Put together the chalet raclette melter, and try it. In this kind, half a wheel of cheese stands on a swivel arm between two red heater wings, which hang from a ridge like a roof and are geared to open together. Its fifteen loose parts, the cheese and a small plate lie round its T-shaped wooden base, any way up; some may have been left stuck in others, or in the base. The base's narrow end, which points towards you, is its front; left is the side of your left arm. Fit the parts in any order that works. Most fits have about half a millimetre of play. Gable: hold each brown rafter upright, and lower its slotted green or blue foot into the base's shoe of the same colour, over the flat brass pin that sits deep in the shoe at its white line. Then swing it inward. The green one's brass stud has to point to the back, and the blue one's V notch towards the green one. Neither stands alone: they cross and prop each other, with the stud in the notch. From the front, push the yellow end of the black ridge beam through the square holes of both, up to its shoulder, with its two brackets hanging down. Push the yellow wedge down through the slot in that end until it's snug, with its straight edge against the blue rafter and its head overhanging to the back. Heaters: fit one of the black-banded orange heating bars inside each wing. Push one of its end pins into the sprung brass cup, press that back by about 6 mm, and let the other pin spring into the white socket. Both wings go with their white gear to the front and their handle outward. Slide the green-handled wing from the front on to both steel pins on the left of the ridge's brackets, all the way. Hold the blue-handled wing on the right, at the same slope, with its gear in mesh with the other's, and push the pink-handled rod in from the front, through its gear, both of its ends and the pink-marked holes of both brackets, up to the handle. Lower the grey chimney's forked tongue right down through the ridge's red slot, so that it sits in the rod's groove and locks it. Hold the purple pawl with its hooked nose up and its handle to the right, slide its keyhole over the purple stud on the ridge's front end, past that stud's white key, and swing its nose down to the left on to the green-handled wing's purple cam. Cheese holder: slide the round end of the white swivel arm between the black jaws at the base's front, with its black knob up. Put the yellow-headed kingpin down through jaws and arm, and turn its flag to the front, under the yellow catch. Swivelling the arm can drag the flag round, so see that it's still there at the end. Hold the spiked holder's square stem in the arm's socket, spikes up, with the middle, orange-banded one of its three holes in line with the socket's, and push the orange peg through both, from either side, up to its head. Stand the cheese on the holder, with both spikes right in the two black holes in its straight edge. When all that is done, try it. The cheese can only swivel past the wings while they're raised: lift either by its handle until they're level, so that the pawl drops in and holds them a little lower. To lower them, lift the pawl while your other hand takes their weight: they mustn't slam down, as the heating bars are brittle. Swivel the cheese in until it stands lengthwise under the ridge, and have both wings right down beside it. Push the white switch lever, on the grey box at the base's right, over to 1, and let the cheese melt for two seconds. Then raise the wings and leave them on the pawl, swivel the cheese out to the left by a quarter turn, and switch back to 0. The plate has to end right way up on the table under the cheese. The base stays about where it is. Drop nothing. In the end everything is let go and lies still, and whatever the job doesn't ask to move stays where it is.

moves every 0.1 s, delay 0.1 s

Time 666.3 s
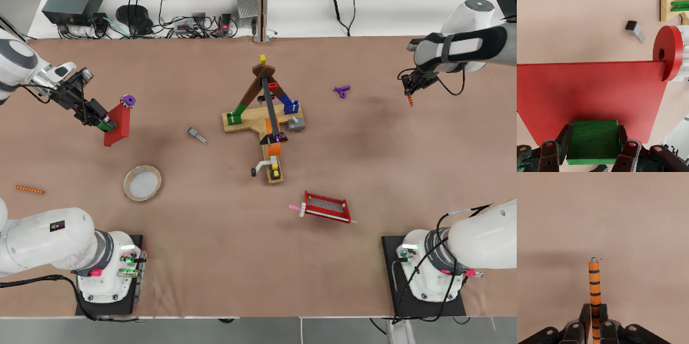C570 R638709408504600499600496507010e630577309 L366695364557574464577437492051e357572299

R487476471500489494490 L536476489504510491490
R484474468500488493490 L540475488505511490490
R488478475501490494490 L532477489503509492490
R486476474501490494490 L532477488504509492490
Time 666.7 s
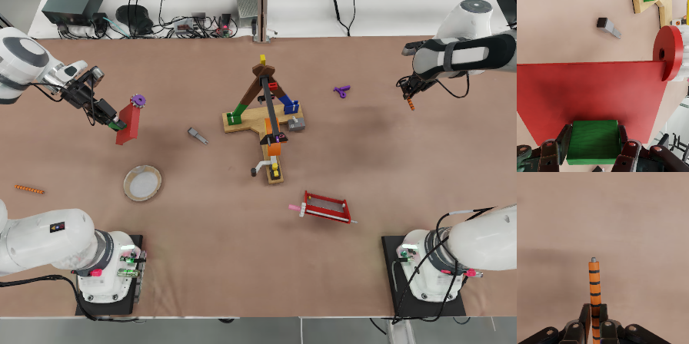C570 R632704400507600499598493517010e629572300 L377693362559571461570431481051e359571298

R484475473501490494490 L534476488504510491490
R481473470501488493490 L539474487505511489490
R485477477502491494490 L531477488503509492490
R484476476502491494490 L532477487504509492490
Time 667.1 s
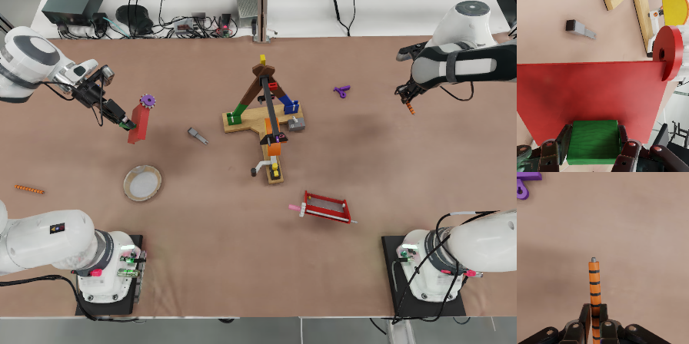C570 R626698391511599500595490528010e628568291 L387690361562567458561426471051e361570297

R484475474503490493490 L533476486504510491490
R482473472503489492490 L538474485505511489490
R486476478503492493490 L530477487504509492490
R485475477504492493490 L530477487504509491490
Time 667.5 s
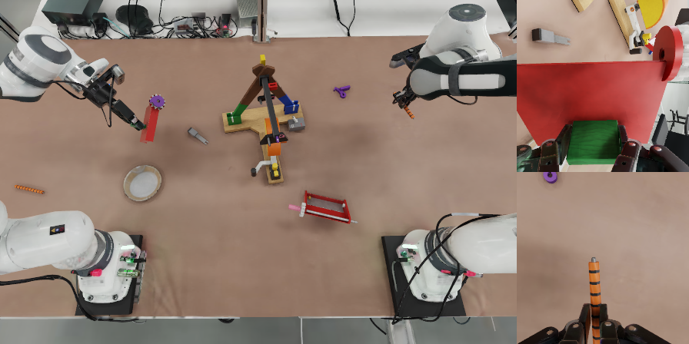C570 R620693383514599502591486538010e629566281 L398687359563563455551423463051e363570296

R484474476504491493490 L532476486504510490490
R481472473504490492490 L536474484504511489490
R486476479504492493490 L529477486503509492490
R485474478505492493490 L530477486503509491490
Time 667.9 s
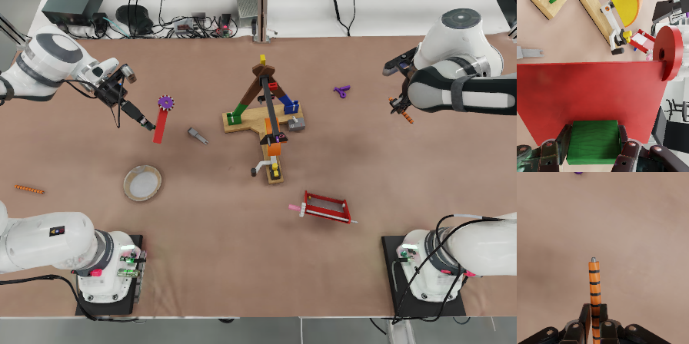C570 R613688375518598504586483548010e629564271 L407684357565559452540420455051e364570296

R485474477506491492490 L531476486504509490490
R482472474506489492490 L535474485505510489490
R486475480506492493490 L527477486504508491490
R486474480506492493490 L528477485503509491490
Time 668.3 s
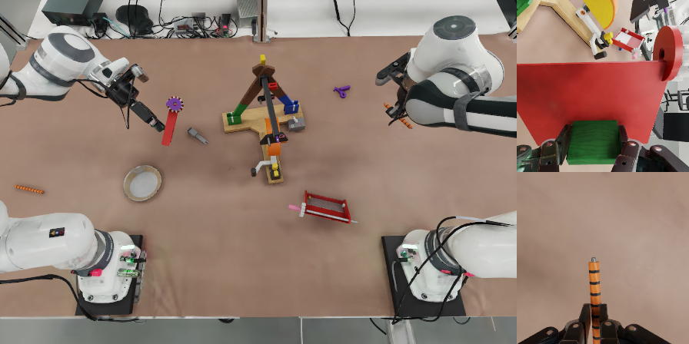C570 R606682366521598508580479556010e631564261 L417682354566555449528419448051e366570296

R486473479507491492490 L530476485504510490490
R482471476507489492490 L534474484504511488490
R486475482507491493490 L527477487503509491490
R485473481508491493490 L527477487503509490490
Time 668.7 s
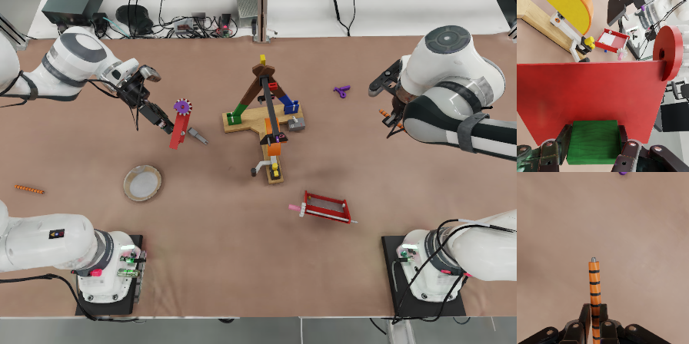C570 R600678357524596512573474564010e633565251 L427679351566551445515419443051e368570296

R485472480508490493490 L528476488503509489490
R481470477509489492490 L532474487504510488490
R485474483508491493490 L526477490503509490490
R484473483509490494490 L527477489503509490490
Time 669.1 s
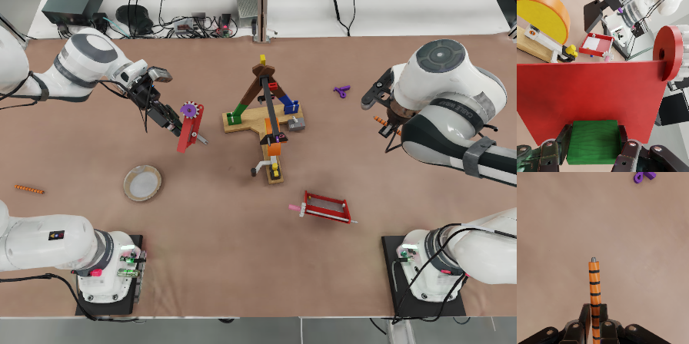C570 R593673349526595517564469571010e637567242 L436676347567547442502421438051e370570296

R482473481509490494490 L529476489503510488490
R478471478510488494490 L532475489503511487490
R483474483509491494490 L526478491502509489490
R481473482510490495490 L527479492501509489490
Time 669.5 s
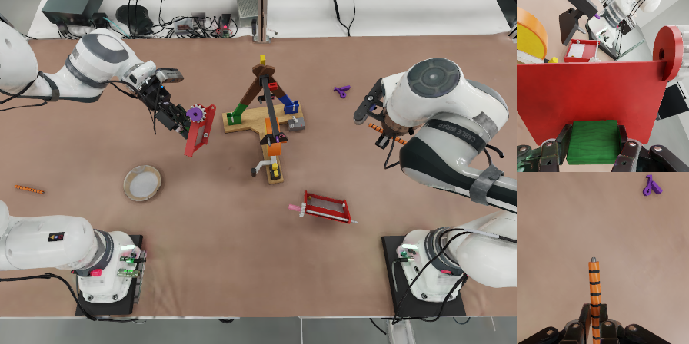C570 R587668341528593525554463576010e641570236 L444672344566543439489425435051e371570296

R479472481510490495490 L528479492501509488490
R475471478510488495490 L532478491501511486490
R480474483509490496490 L526481493501509488490
R478473483510490496490 L527481492501509488490
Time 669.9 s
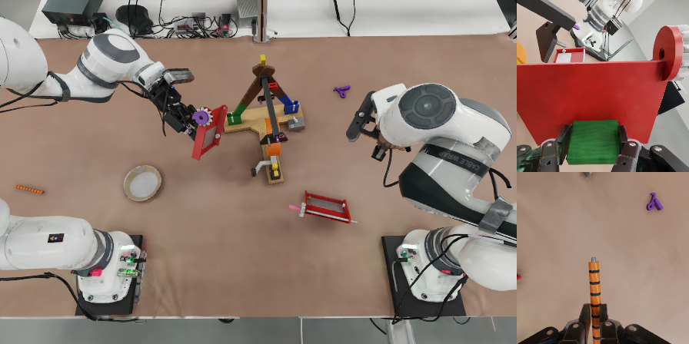C570 R580663333529590533542457580010e646572231 L453669340566539435476429433051e373570297

R475472482510489497490 L528479491501510486490
R470470479511487496490 L531477490501511485490
R477474485510490497490 L524480493500509488490
R474472484510490497490 L525480493500509488490
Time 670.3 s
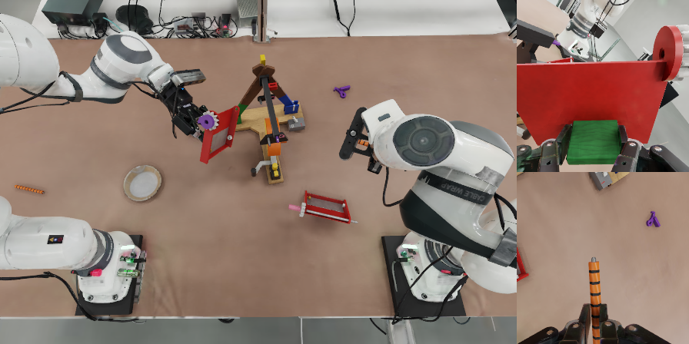C570 R573659326527587542531451582010e650575228 L461666337565534432463435433051e375571299

R471470484511489498490 L527479492501510486490
R467468482512487497490 L529477490501510484490
R463466480513485497490 L532476488501511483490
R461466480514484497490 L533475487501512482490
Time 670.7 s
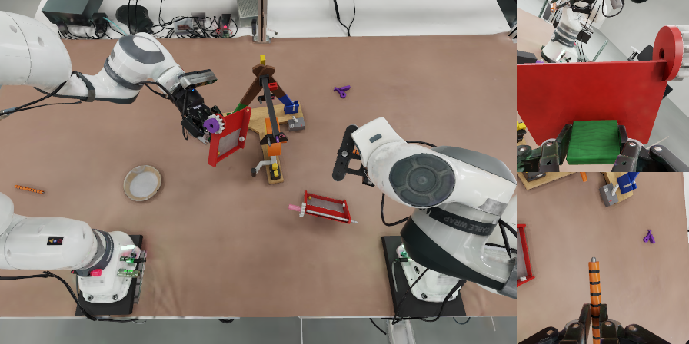C570 R565655319523584550520446582010e653576227 L469663334563528428451443434051e376573301

R463466483514485498490 L531476488501511483490
R461467485514485498490 L531475489500511482490
R458467486515484499490 L531475489500511481490
R460469488514485500490 L528476490500511483490
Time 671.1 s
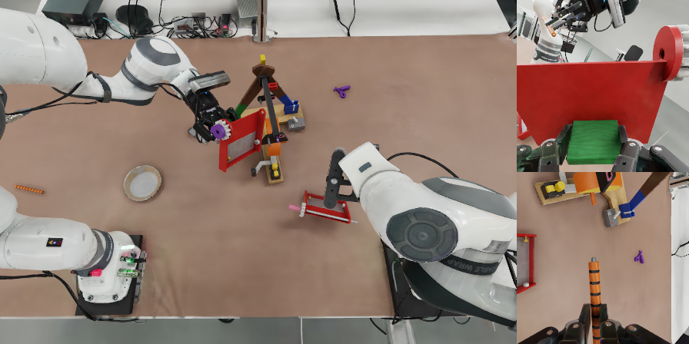C570 R556650312516578560506438578010e655577226 L478660329560521423437454438051e379575305

R455470489514483501490 L528476490500511482490
R452471489515482501490 L528475490500511481490
R455473491514484501490 L525475492499510482490
R452475491514484502490 L525476493499510481490
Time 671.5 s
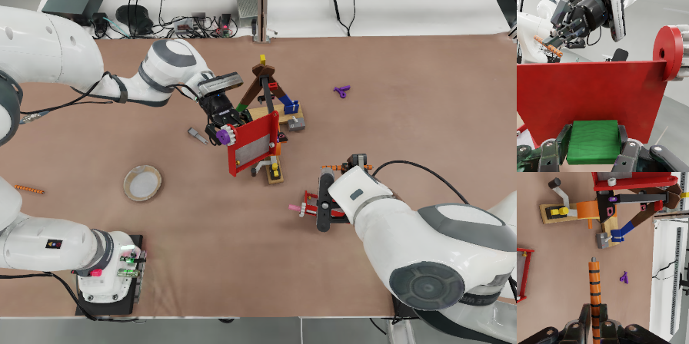C570 R545645307505571570494430571010e656578225 L486656324556514418425468443051e382578309

R447476492514483502490 L525476495499510480490
R449478493512484503490 L521477497499509482490
R446483499511485503490 L521479500498509481490
R442486504511486504490 L521479502498509481490
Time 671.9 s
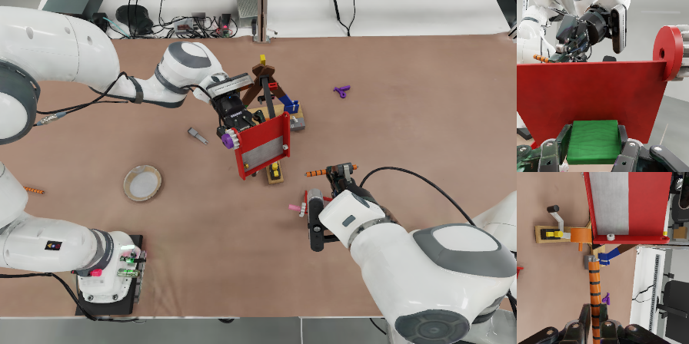C570 R535640304492563578485422561010e655578224 L494653321551507415416482448051e384583314

R441489508510487504490 L519480504498509481490
R445495512508490504490 L513483505498508486490
R451498514505492503490 L506486505498506491490
R457499513504494503490 L500487505498505495490
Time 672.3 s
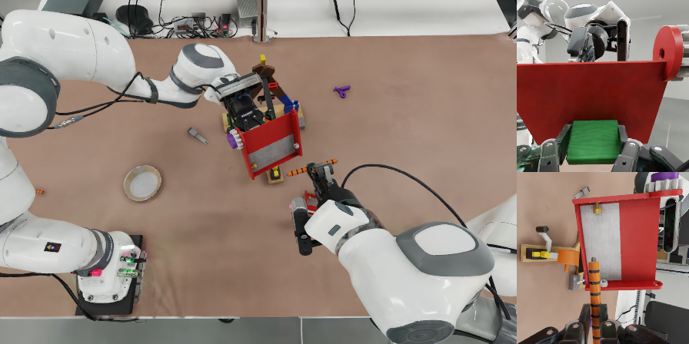C570 R523639306481555581479417552010e650577224 L500651321548500412412495452051e387588319

R462499511503495503490 L497487504499504497490
R467499509502496503490 L495487503499504498490
R471499508502497503490 L495487502500504498490
R474498507502498503490 L495488502499504498490
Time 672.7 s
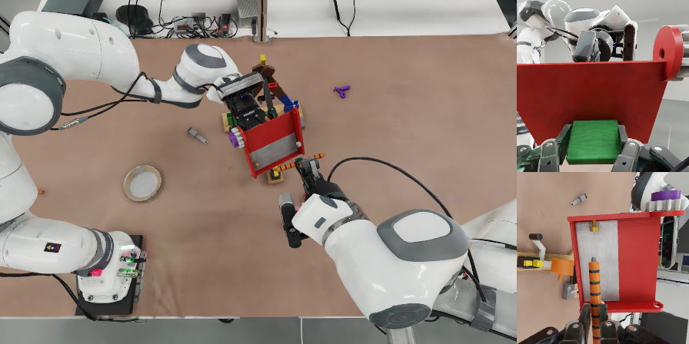C570 R518641310478554581478416549010e643575225 L501651321547498412412496453051e388590321

R476498507502498503490 L495488501499504498490
R476498506501498503490 L495488501499504498490
R476498507501498503490 L495488501499504499490
R476497506501498503490 L495488501499504499490
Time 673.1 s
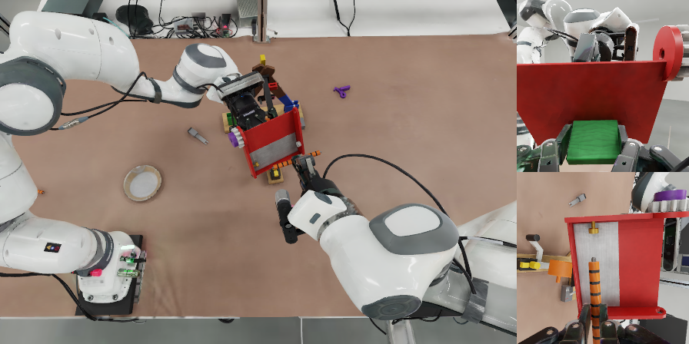C570 R516643312478553582478416549010e640574225 L501651321547498412412496453051e388590321

R477496504501498503490 L495488502499504499490
R478495502501498503490 L495488502499504499490
R479494500501498503490 L495488502499504499490
R480494499501498503490 L495488502499504499490
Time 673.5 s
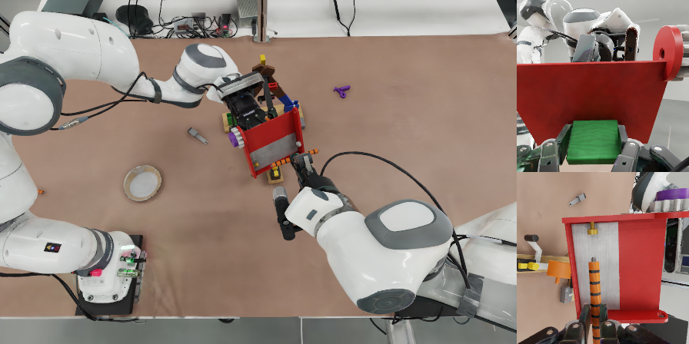C570 R516644313478553582478416549010e639574226 L501651321547498412412496453051e388590321

R480493499501498503490 L495488502499504499490
R481493500501498503490 L496491502500503499490
R481493500501498503490 L497495502
R481494500501498503490 L497499501
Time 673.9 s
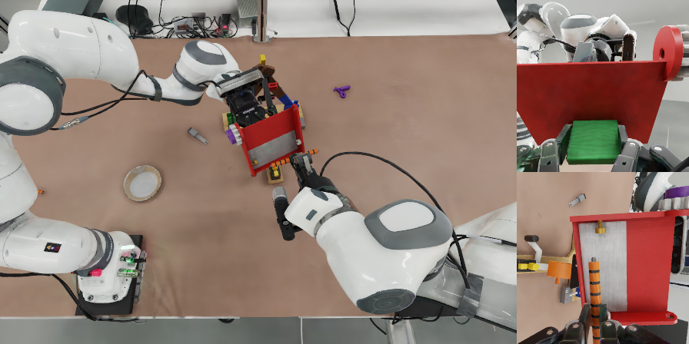C570 R515643313478553582477416549010e639574226 L500648322546497411411498454051e388590321

R481494500501498503490 L497501500
R481494500501498503490 L497501499
R481494500501498503490 L497501500
R481494500501498503490 L498500500
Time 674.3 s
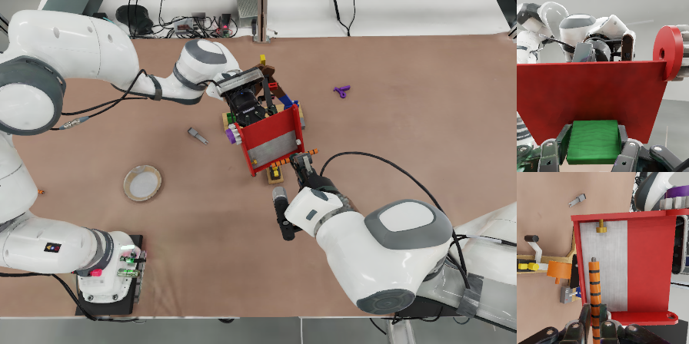C570 R515643313478553582478416549010e638574226 L500648322545497411411498455051e388590321

R483495500 L498500501
R488497500 L498499501
R493499500 L498499501
R497499500 L498499501
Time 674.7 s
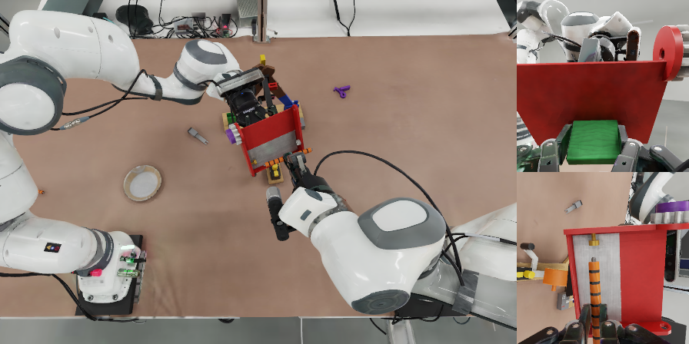C570 R511642313476552582479415548010e636573227 L500648322545497411411498455051e388590321

L498499501
L498500500
hold
hold
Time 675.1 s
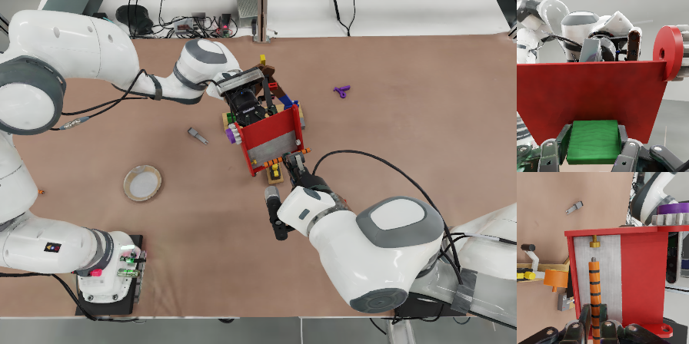C570 R511642313476553581479415549010e636572228 L500648322544497410410498456051e388590321

hold
hold
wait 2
R498502503
R495505506
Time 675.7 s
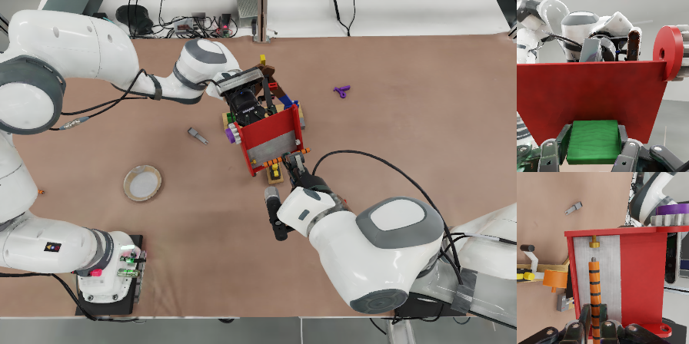C570 R510642313475552582479415548010e636572228 L499648322544497410410498456051e388590322

R494507509
R493508509500501499490
R493508508
R492508507
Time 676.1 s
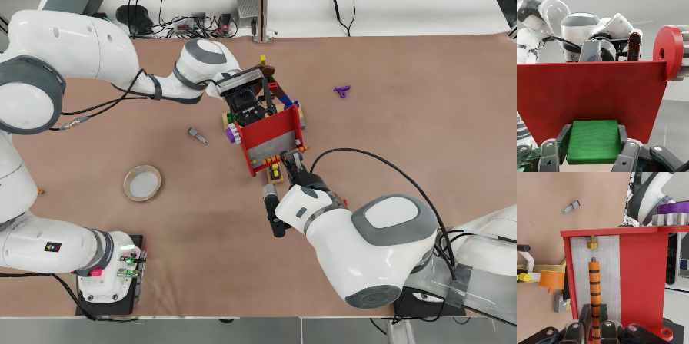C570 R509643315475551582479414547010e633572228 L499648322544497410410498456051e388590322

R492508507
R492508507
R494507505
R495505503
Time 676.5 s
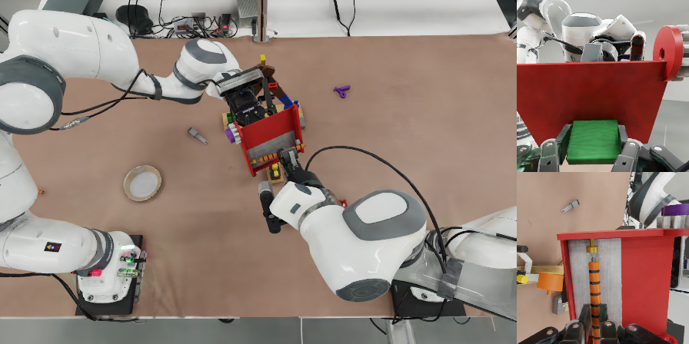C570 R508645318476551583479414547010e630572230 L499648322544497410410498456051e388590322

R497503501
R498502500
R498501500
R499502500
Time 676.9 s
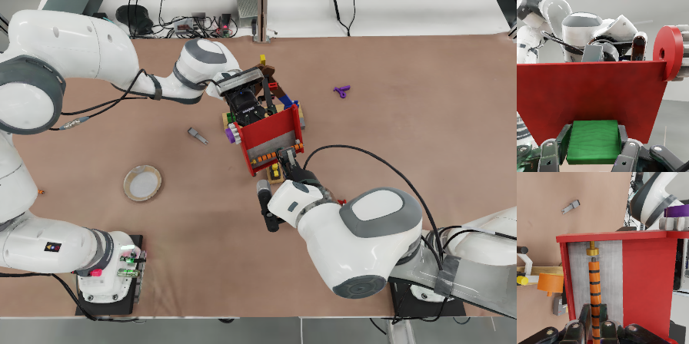C570 R507645318476551582479414547010e629571231 L499648322544497410410498456051e388590322

R499502500
R499502500
R499502500
R499502500
R499502500
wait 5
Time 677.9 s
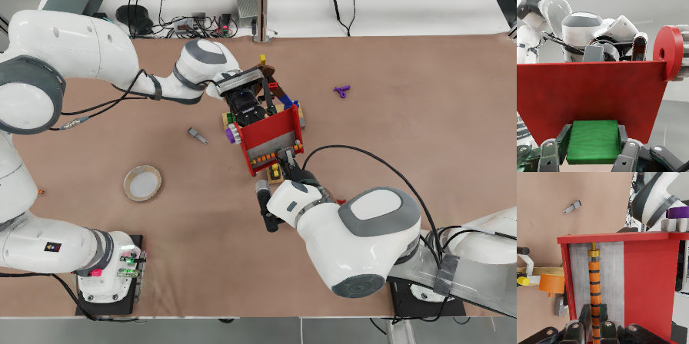C570 R507646318476552582479415548010e629571231 L499648322544497410410497456051e388590322

hold
hold
hold
R500500500501501500490
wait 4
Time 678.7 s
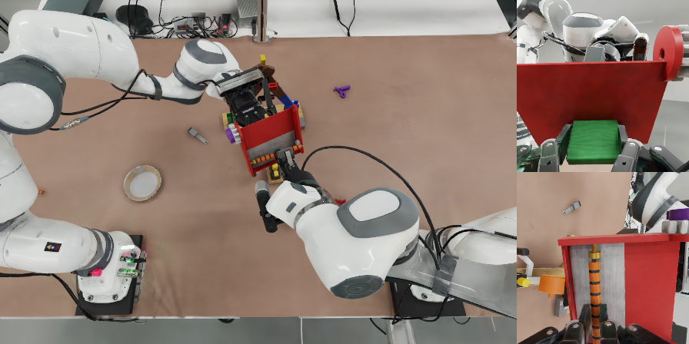C570 R506646318476552582479415548010e628571231 L499648322544497410410497456051e388590322

hold
hold
hold
hold
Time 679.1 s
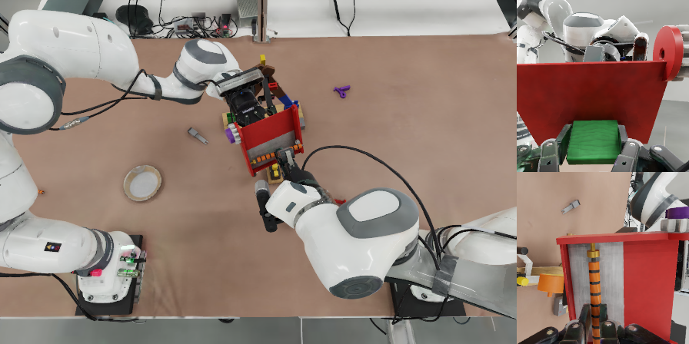C570 R507646318477551583479414547010e628571231 L499648322544497410410497456051e388590322

R499500500
R497500499
R496500499
R496501499
R495501499
R495501499
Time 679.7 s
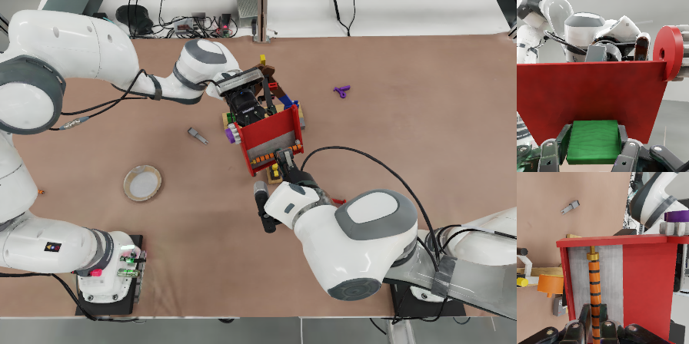C570 R506646318477551583479414547010e628571231 L499648322544497410410497456051e388590322

R495501499
R495501498
R494501498
R494501498
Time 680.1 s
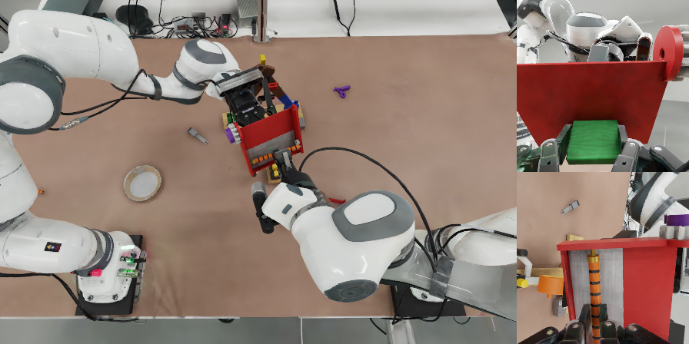C570 R505646317477551583479414547010e627571232 L499648322544497410410497456051e388590322

R493501498
R493501497
R492501497
R492501497
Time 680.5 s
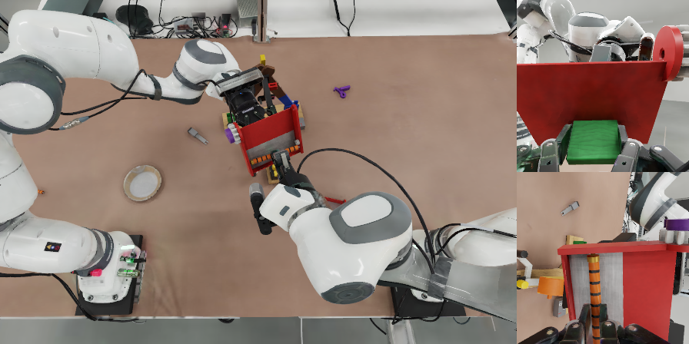C570 R504646317477551583479414547010e626571232 L499648322544497410410497456051e388590322

R493501498
R495501499
R496501499
R496501499
